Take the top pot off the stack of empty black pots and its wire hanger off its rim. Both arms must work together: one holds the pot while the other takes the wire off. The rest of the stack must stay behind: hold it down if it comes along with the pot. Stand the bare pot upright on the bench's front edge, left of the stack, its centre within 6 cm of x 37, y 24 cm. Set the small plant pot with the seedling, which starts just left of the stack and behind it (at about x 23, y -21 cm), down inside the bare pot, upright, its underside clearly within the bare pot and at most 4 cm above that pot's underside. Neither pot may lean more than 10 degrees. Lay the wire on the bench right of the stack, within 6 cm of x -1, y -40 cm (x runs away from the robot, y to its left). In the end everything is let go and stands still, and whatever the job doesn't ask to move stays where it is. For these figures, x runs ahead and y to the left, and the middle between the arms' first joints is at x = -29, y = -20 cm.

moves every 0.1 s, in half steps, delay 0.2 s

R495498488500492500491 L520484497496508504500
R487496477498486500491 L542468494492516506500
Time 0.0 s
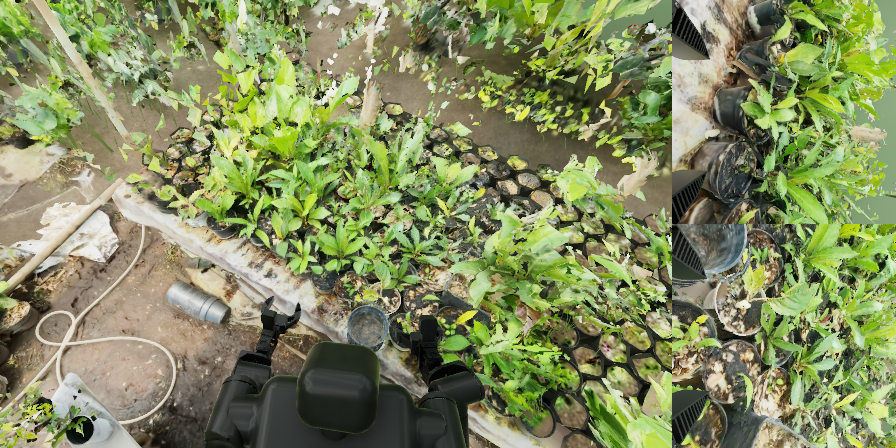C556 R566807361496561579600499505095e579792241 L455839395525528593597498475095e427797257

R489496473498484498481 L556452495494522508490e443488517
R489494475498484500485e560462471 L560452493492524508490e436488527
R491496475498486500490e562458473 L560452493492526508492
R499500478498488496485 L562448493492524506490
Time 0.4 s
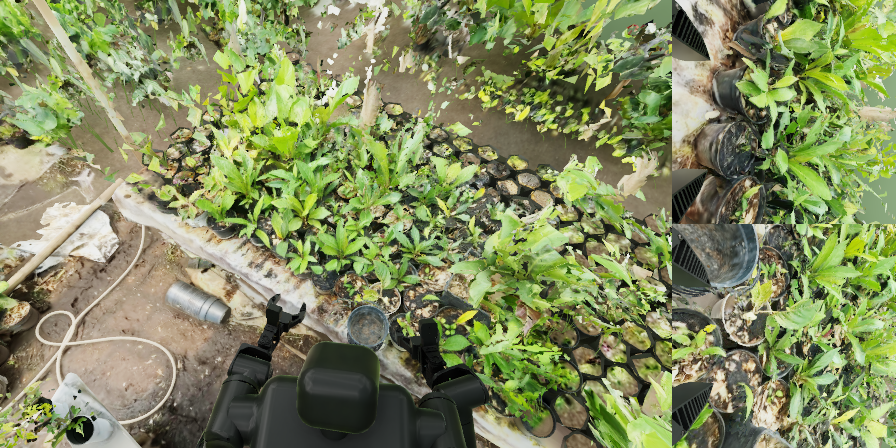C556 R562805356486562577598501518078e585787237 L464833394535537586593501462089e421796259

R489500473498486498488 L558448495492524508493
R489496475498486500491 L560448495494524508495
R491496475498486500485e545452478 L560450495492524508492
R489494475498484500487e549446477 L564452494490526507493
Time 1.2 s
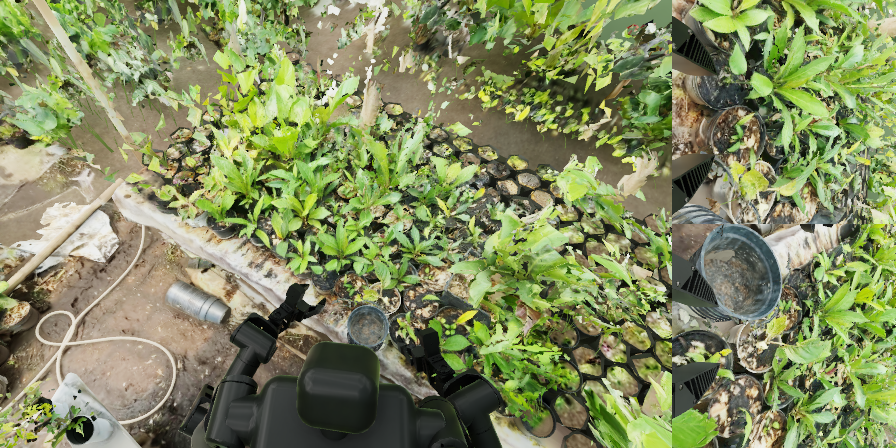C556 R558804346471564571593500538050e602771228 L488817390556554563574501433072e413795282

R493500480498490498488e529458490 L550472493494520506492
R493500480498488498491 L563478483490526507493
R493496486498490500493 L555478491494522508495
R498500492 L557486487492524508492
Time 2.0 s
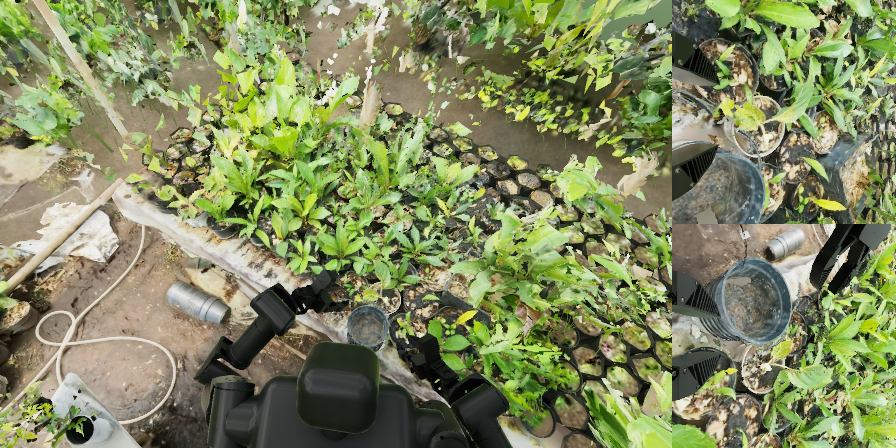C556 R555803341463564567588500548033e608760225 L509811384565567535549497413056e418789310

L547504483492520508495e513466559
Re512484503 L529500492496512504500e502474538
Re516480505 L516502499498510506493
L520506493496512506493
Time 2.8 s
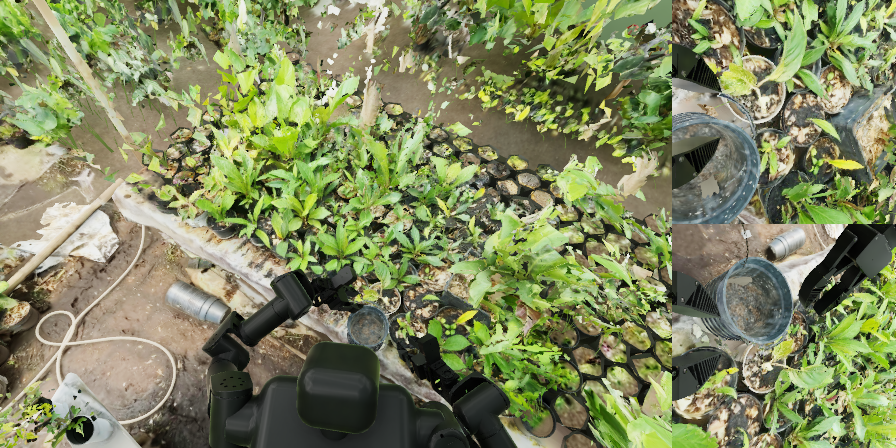C556 R556803341463564567588500548033e611756226 L523812379565575514530491405043e423780326

Re516480505 L514500495498506502500
L512500495498506502500e499478522
L512500495498506502500e499476522
L504502502
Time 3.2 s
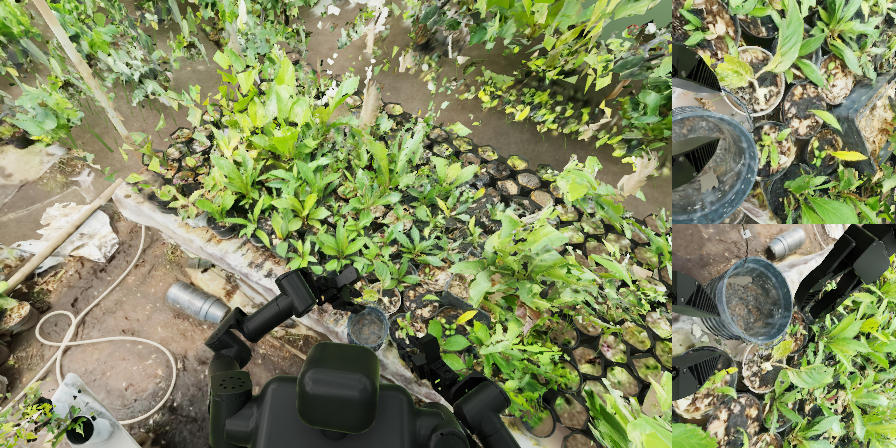C556 R556803341463564567588500548033e613755226 L526812377565575509526489404043e425778328

hold
Re508488502
Re508488502
hold
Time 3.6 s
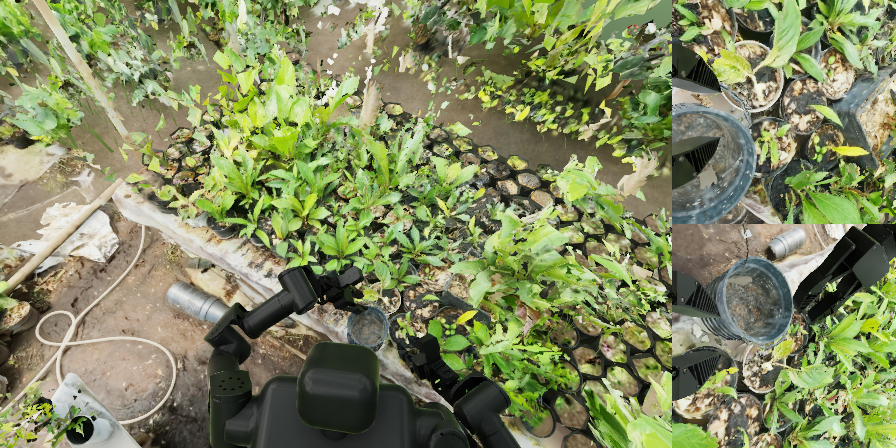C556 R556803341463564567588500548033e613754226 L526813377564576509525490404043e424776330

hold
hold
L500516500
L500532498
L494548498
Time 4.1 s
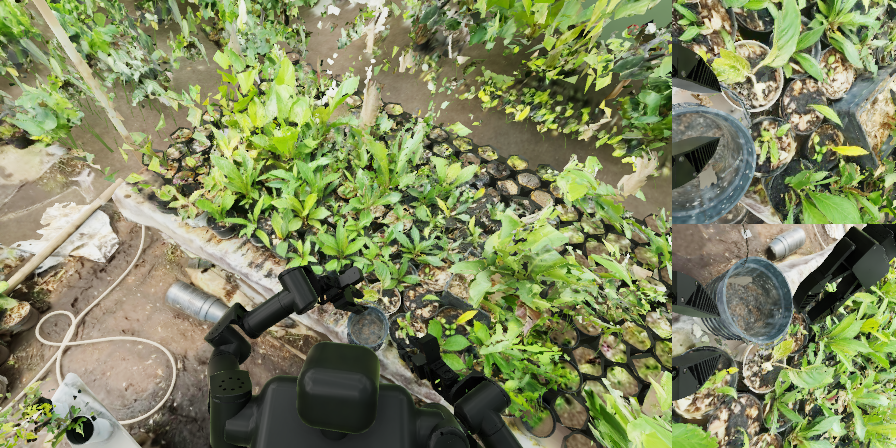C556 R556803341463564567588500548033e614753227 L527813377565575509525490404043e424776330

L494552498
L494548496
L494542494
L494526498498500502460e492498500
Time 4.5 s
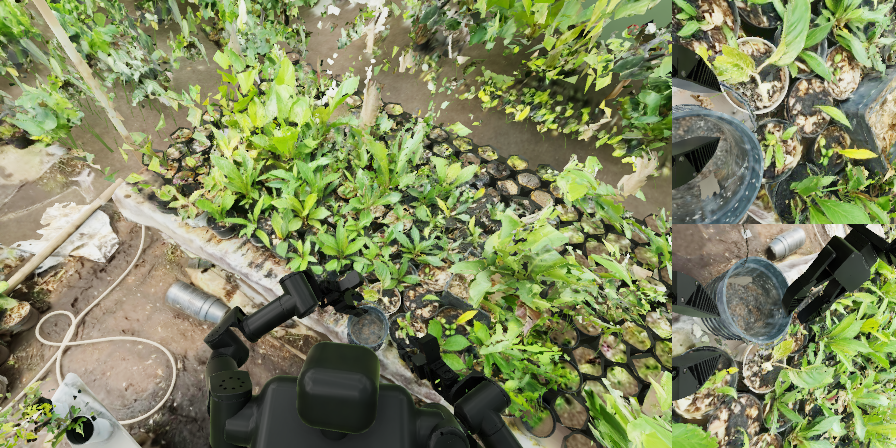C556 R556803341463564567588500548033e614753227 L527822377565576509525490404043e423778328

L496512498498500502460e494494504
L496500504500500500468
L498500502500500500487
L496502500
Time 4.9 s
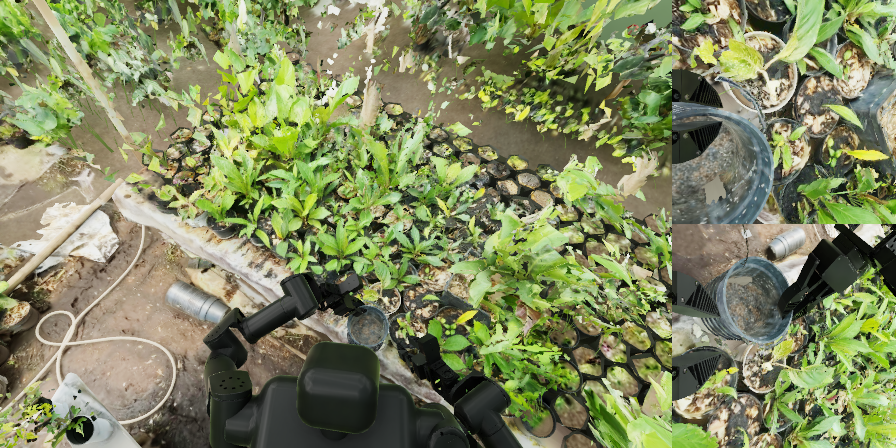C556 R556803341463564567588500548033e614753227 L527825376565576508525489404008e422778327

L496502500
L496502500
L498478500
L498452500
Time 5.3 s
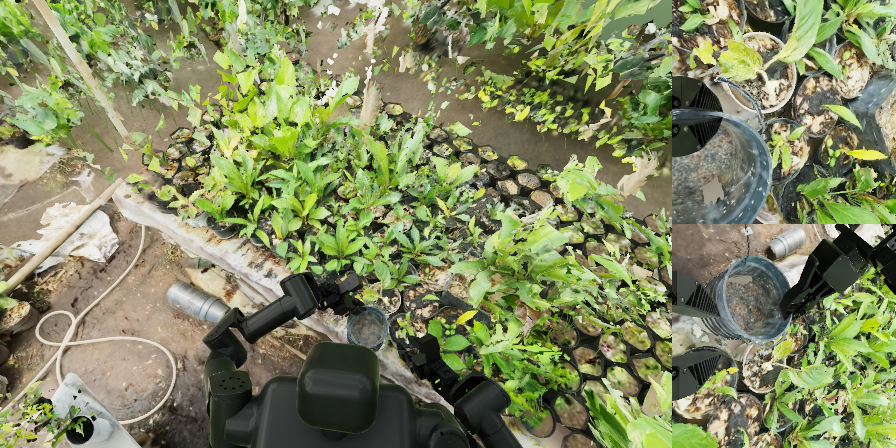C556 R556803341463564567588500548033e614753227 L527825377565576508525489404004e422777328

L502422506
L504412506
L504420506
L504432504
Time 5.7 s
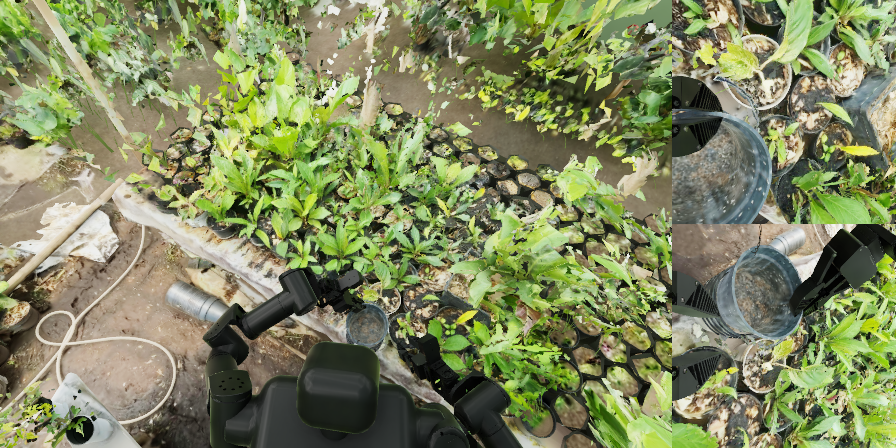C556 R556803341463564567588500548033e614753227 L526813376564577507525488404004e424775331

L502462504e499482516
L502484504e493486510
L496500506
hold
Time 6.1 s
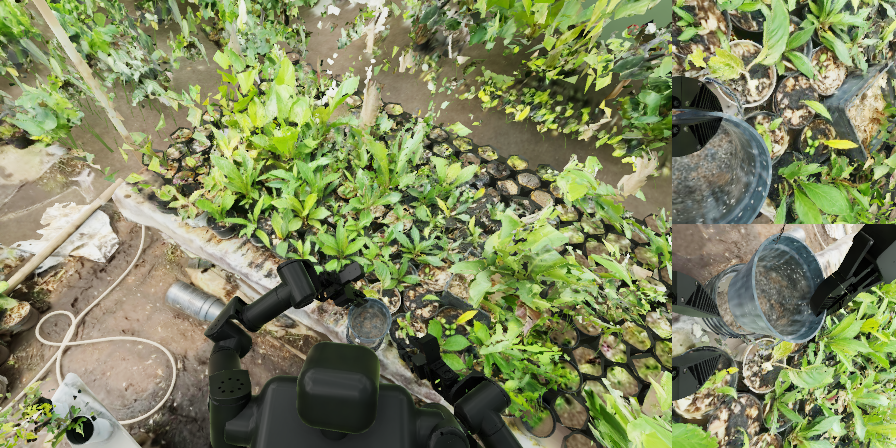C556 R556803341463564567588500548033e614753227 L527804376564576508525489404004e425772334

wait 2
L479500513500490500497
L459500524500480500497
R483494509500498500500 L442500529500474500497
R469490516500496500500 L438498531500472498497
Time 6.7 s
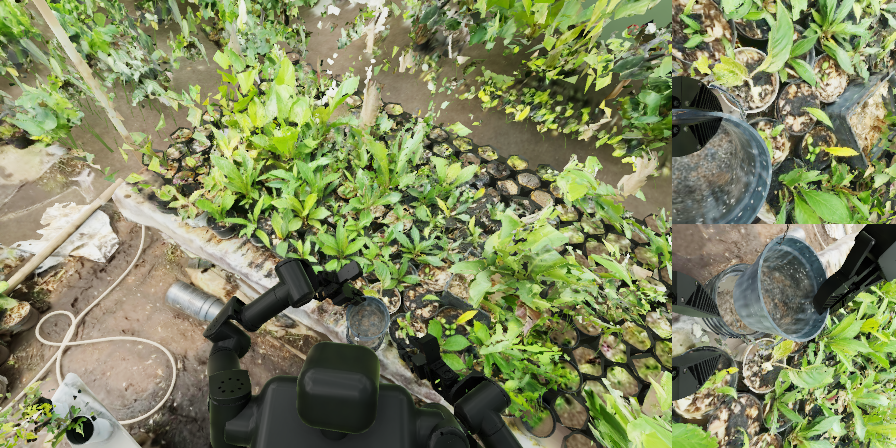C556 R556803341463564567588500548033e615753229 L522805379563577513532490406004e423773332

R465488518e535506562 L446498527500474498497e473508482
R457486524498494498500e543504589 L446502527500474500497
R442484529498492498500 L442502531498474500497
R440480535500492498500 L442504529498474500497
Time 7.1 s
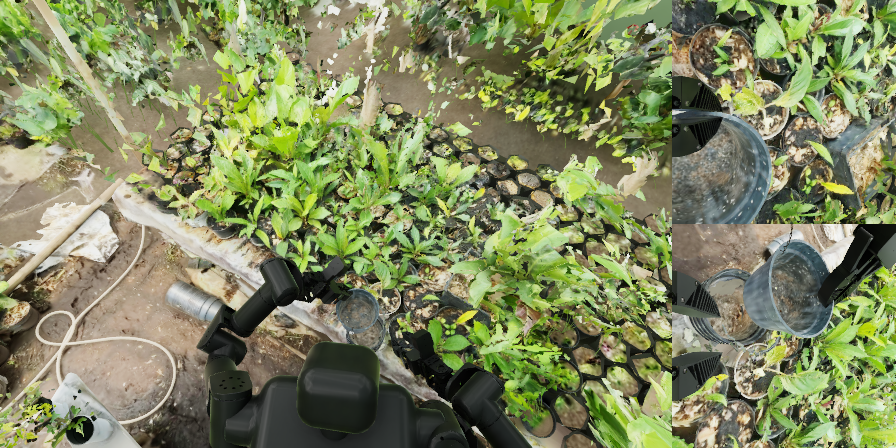C556 R549801345462566565587501549033e620755241 L511804385560576525549491413004e420777328

R438484535498492498500 L442508531500474500497
R438486537500492498500 L446512527498474498497
R438486537500492498500 L447512525498474498497
R434490536500488500500 L444518527498472500497e473506476
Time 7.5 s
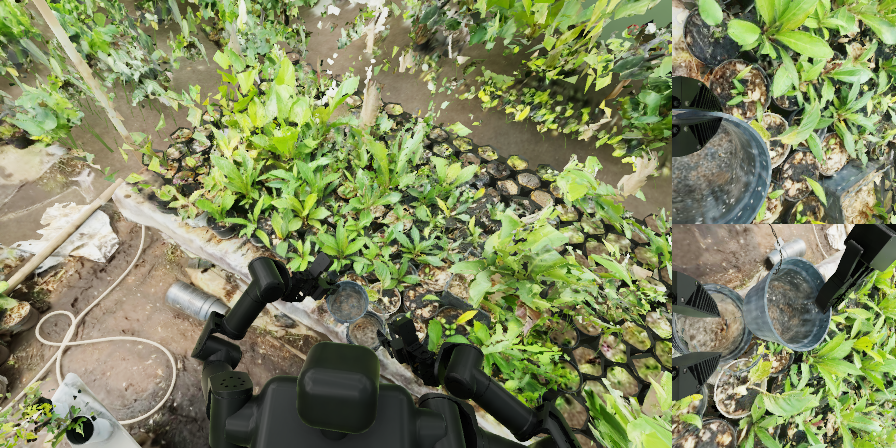C556 R537798352461567563585500553033e624759265 L500805391554576536564490424004e416778324

R432490540502486500500 L442522527498472500497e465500476
R436494537500488500500 L436528527500474502497
R434498536500488500500 L445532523500476500497
R436502537500486500500 L445534523500474500497
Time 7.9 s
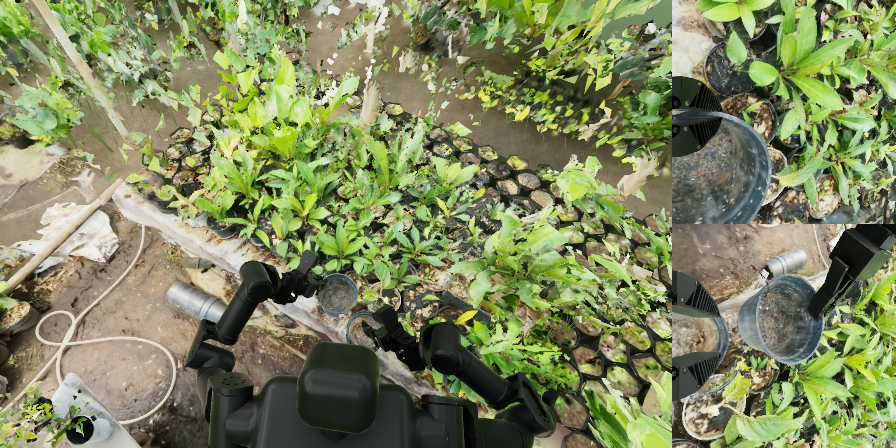C556 R524797359456567560580500559033e616769283 L488809397546576545578490438004e411780319

R440502531498486500500 L449532521498476500497e465494476
R463500520498492500500 L467522512498484500497e463484488
R469502516500494500500 L471522508500488502497
R469504516500494500500 L477518509500488500497
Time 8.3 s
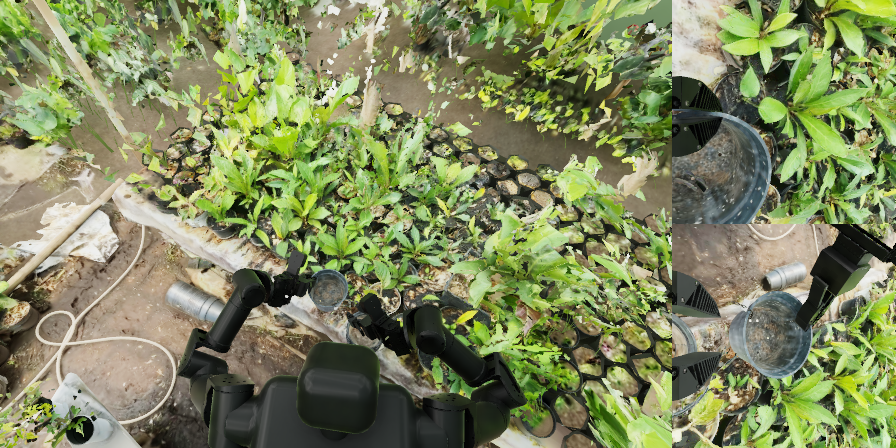C556 R513797365452568556576500565033e607775296 L478815402538576552587490451003e407781314

R469502514500494500500 L473520509500488500497
R475502513500494500500e492490528 L477514509500490500497e486496491
R477502509e497486526 L480512507498492500497e486494495
R486502507 L486510505498494500497
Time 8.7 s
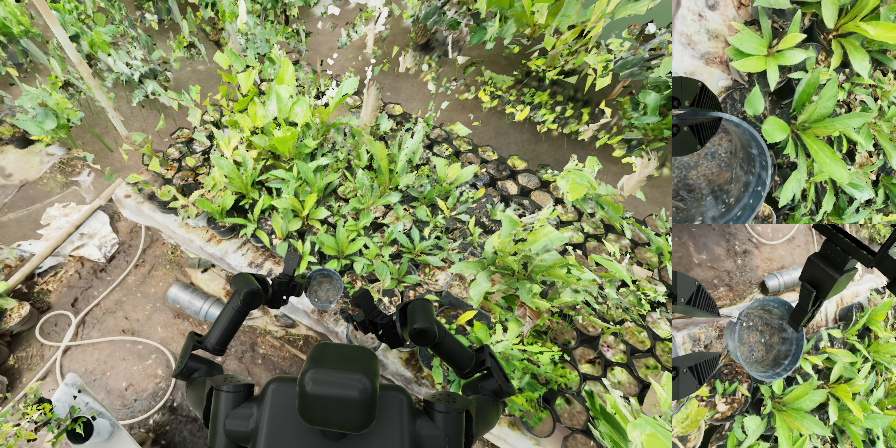C556 R508797369450567554573500568033e603775301 L474818404534576555590489458003e405780312

R486502505500496498500 L490506505500494500497
R486502503 L490508503
R488502505 L490508503500496500497
R486502503498496500500 L488508505500494500497
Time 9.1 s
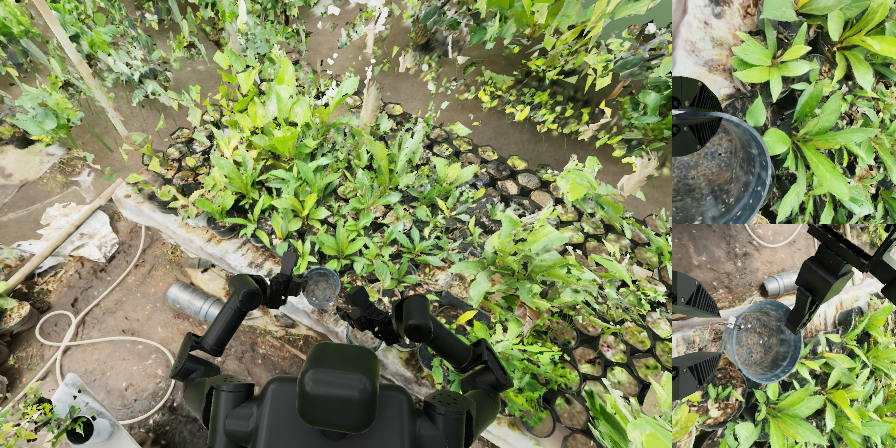C556 R506798370449568553572500569033e602774304 L472819404532576556592489461003e403780311

R488502503e501488514 L488506505
R492500502e506490508 L494504502
hold
hold
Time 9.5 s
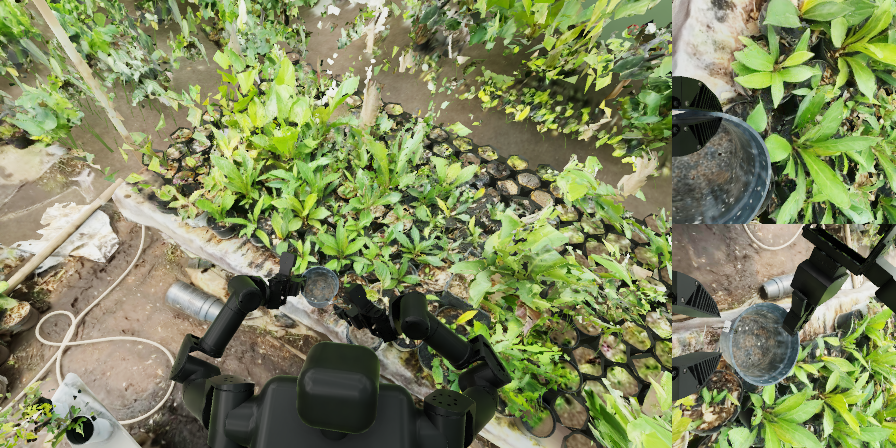C556 R504798371449568552571500570033e601773306 L471820405531576557593489464003e403780310

hold
hold
hold
hold
hold
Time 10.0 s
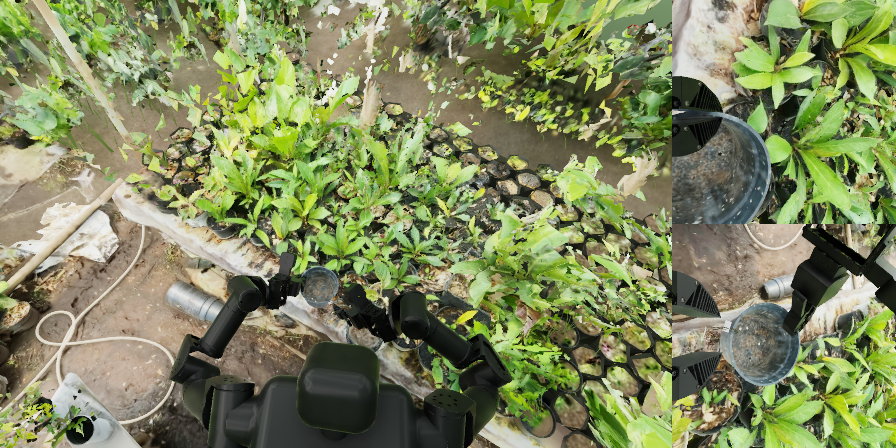C556 R503798371449568552571500570033e601773306 L470820405531576557593489464003e403780310

R490516505
R477530511500504500500
R471538508
R471536508500502500500
R484522505
R492508498498500502467
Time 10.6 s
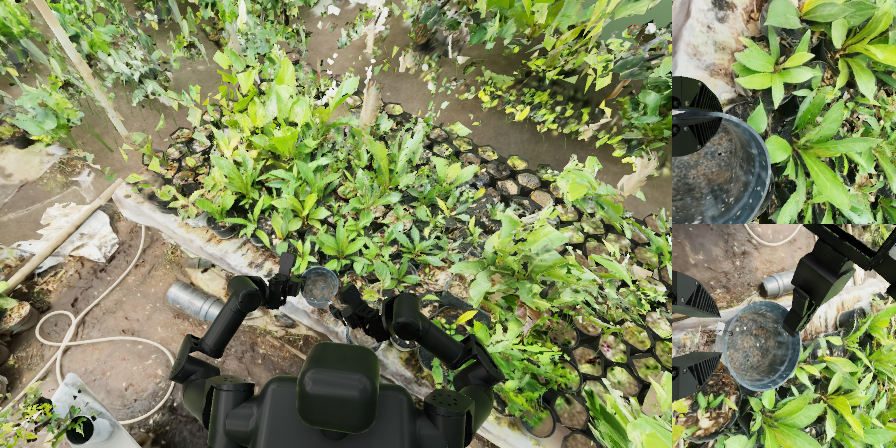C556 R499804374450568554573499568033e597776307 L470820405531576557593489464003e403780310

R500500500500502502467
R500500500500500500476
R500498500500500500494
hold
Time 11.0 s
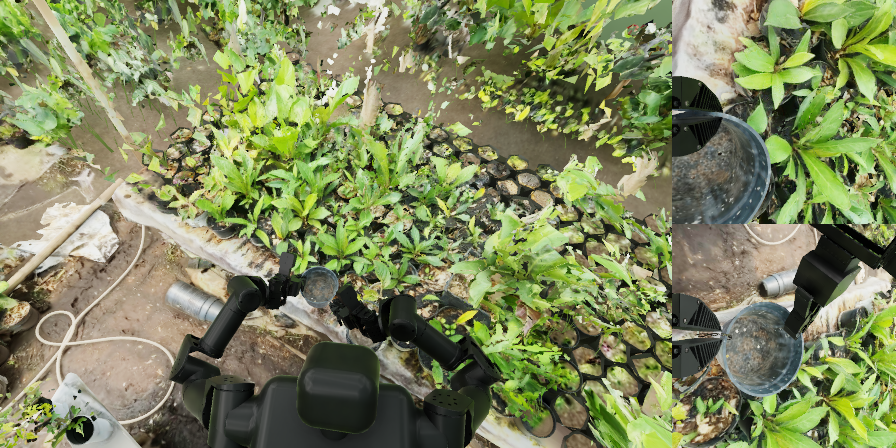C556 R498805374450568554573500568004e596777307 L470820405531576557593489464003e403780310

hold
hold
R500480500
R500462500
R500454502
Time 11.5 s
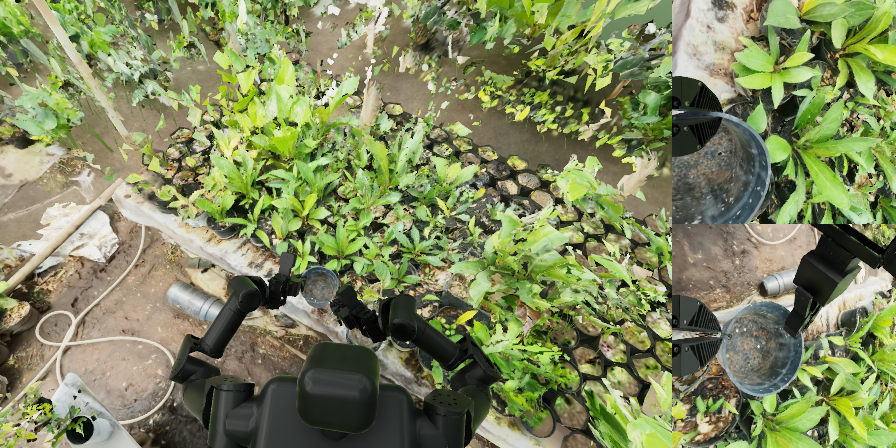C556 R498805374450568553573500568004e596777307 L471820405531576557593489464003e403780310

R500454506
R500472506
R502490506
hold
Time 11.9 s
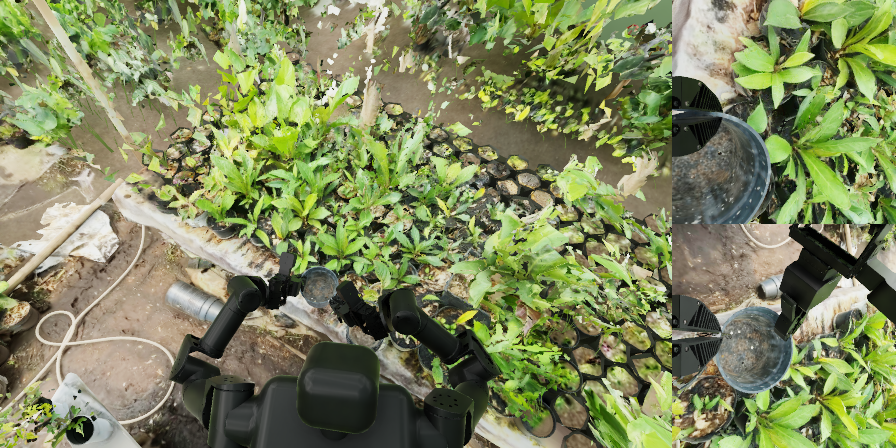C556 R498797373450568553573500569004e595775310 L470820405531576557593489464003e403780310

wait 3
R525504485502506500496 L480502507500494500497
R548510469502510502497 L457504512500490500497
R557512455502512502496 L445508513500488500497
R557510455502512502496 L443508513500488500497
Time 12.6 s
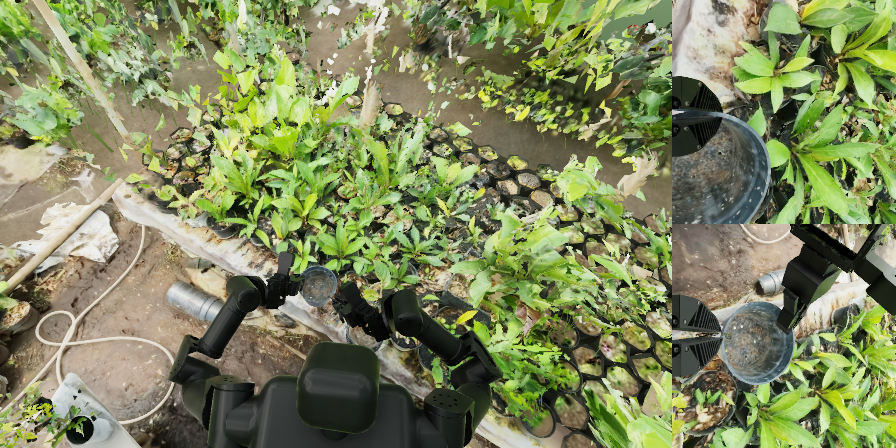C556 R503797371452568556575500566004e599775305 L466821407529576558594489467003e402780309

R557510455502512502496 L443508513500488500497
R538508468502508500496 L460506508500490500497
R538508466502508500496 L460506508498490500497
R550508463502512502497 L451508511498490500497
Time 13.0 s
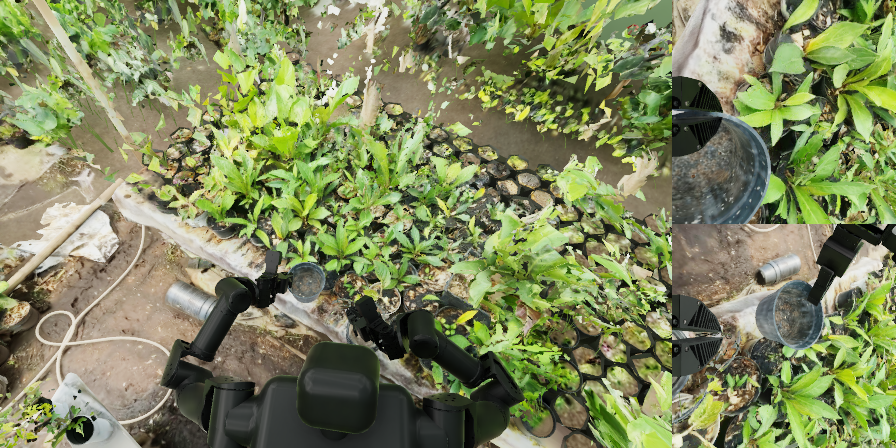C556 R513799364456566560580499560004e608774293 L456822409524576560596490475003e399779307

R557512453502512502496 L441508517500488500497
R538508466500508502496 L459506510500492500497
R536508464500508502496 L459508510500490500497
R548508461502510502496e540446424 L451508513500488500497
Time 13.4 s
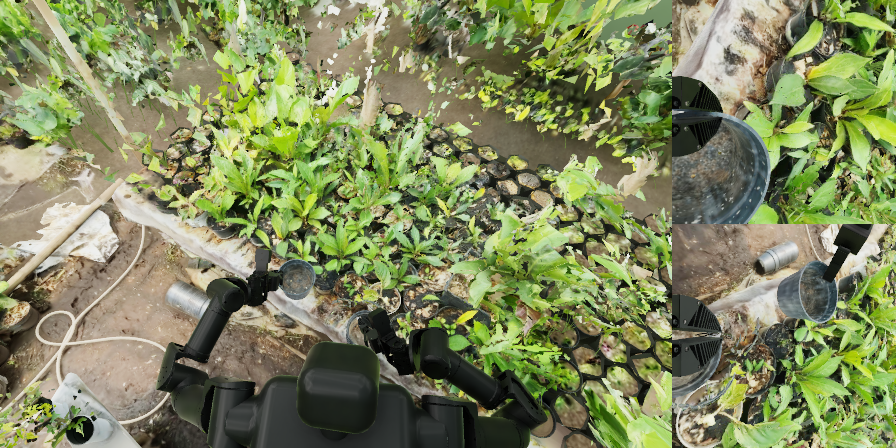C556 R524801356460565565585499553004e618767277 L446823412519576562598490482003e396778305

R555514449500510500496e546422420 L443512515500486500497
R538510464500508500496 L461508512500490500497
R536516464500508502496 L461510512498492500497
R548520461502512502496 L453510517500488500497
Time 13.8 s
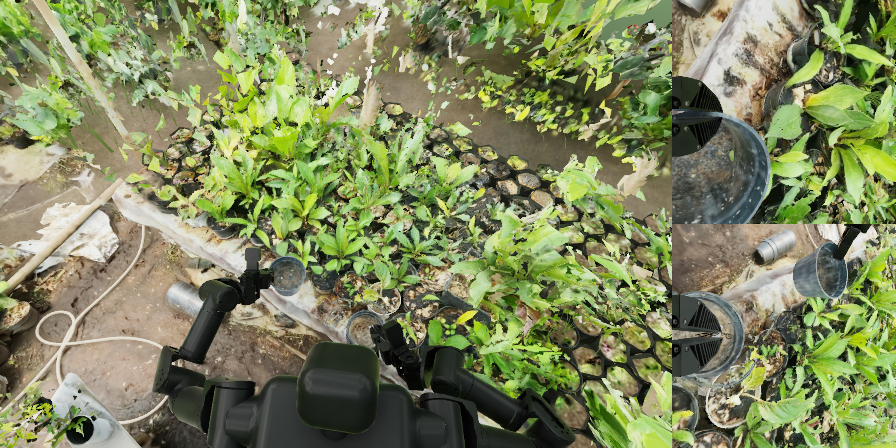C556 R533803349465564569589499546004e627753267 L436825415514576563599490491003e395777304

R553532449498512500496 L443508523502486500497
R532526460496506500496 L463508514500490500497
R530540464498506500496 L461512516498490500497
R540546468506510502496 L457514524500490498497
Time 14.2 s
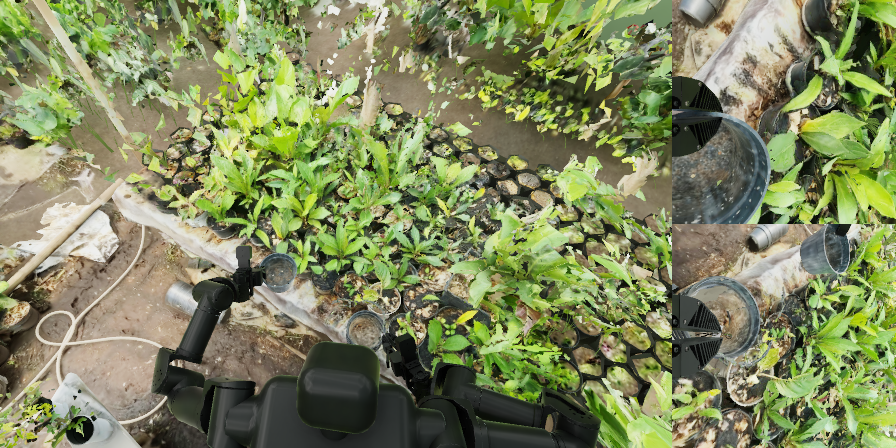C556 R543806343470562573592500539004e632734267 L426827418508576564600490499003e394776304

R548560457504512502496 L448516527500488500497
R534544468502510502496 L467510518500492500497
R527550475502508502496 L471512520500492498497
R527558481510510503496 L465518526500490498497
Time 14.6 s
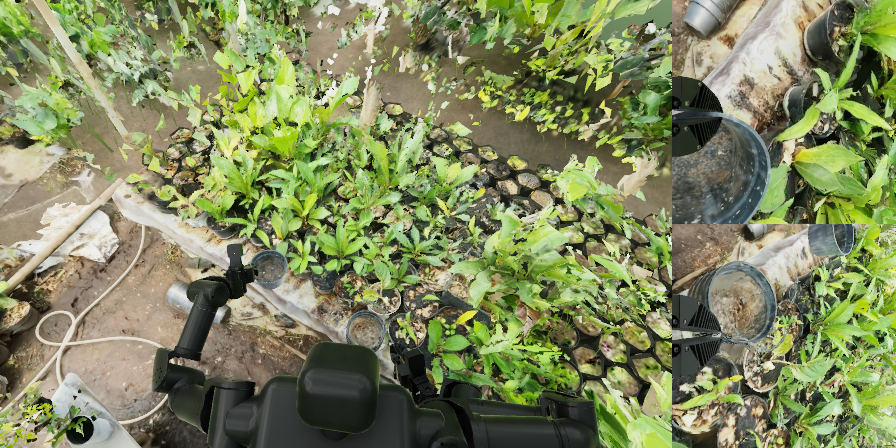C556 R550814338474557578595499532004e632733266 L417829422503576565599490507003e395776306

R533572478510512503496 L456522530500488500497
R523552481504510504496 L475514521500492500497
R519550487506508502496 L475516523500492500497
R517558489510508503496 L466520530500490498497
